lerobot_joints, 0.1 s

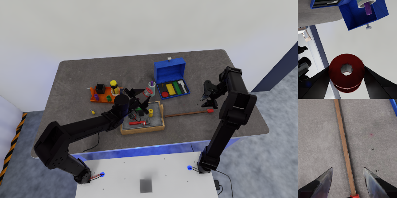R joints -23 112 92 -82 -25 -106, 327 -361 110, -3 47 -88, 98 -14 -11, 45. L joints -43 91 49 32 2 -162, 347 -37 216, 68 -71 -18, 73 63 28, 46. Camera -127 -16 881, 55 -4 -83, -8 -100 -1
{"right_j1.pos": -23.1, "right_j2.pos": 111.6, "right_j3.pos": 91.8, "right_j4.pos": -82.0, "right_j5.pos": -25.3, "right_j6.pos": -106.0, "right_grip.pos": 52, "left_j1.pos": -43.5, "left_j2.pos": 91.2, "left_j3.pos": 48.9, "left_j4.pos": 32.2, "left_j5.pos": 2.0, "left_j6.pos": -162.2, "left_grip.pos": 52}

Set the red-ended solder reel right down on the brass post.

{"right_j1.pos": -20.0, "right_j2.pos": 110.5, "right_j3.pos": 91.3, "right_j4.pos": -83.7, "right_j5.pos": -31.5, "right_j6.pos": -98.6, "right_grip.pos": 52, "left_j1.pos": -43.5, "left_j2.pos": 91.2, "left_j3.pos": 48.9, "left_j4.pos": 32.2, "left_j5.pos": 2.0, "left_j6.pos": -162.2, "left_grip.pos": 1}
